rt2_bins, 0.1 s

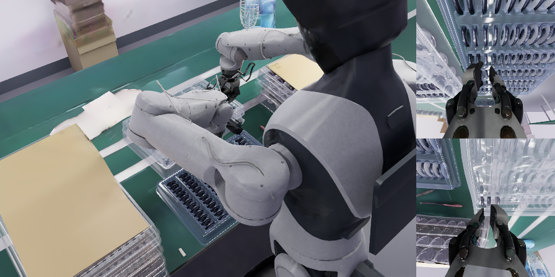R 538 -167 121, -1 2 -100, 100 9 -1, 13. L 369 45 75, 0 0 -100, -100 -2 0, 12. Camera -251 548 1061, 53 -41 -74, -61 -79 0

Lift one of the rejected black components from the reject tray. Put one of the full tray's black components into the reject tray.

0 127 129 128 128 128 128 230 128 128 128 128 128 128 230
